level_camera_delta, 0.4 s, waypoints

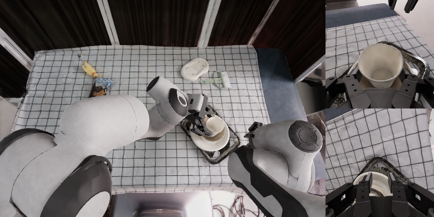R 323 719 174, 5 98 20, -24 21 -95, 30. L 206 781 260, 73 63 -25, -31 -2 -95, 66. Camera 873, 0 92 40, 100 0 0

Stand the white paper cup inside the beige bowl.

R500500500500500500499 L499501501502503501501
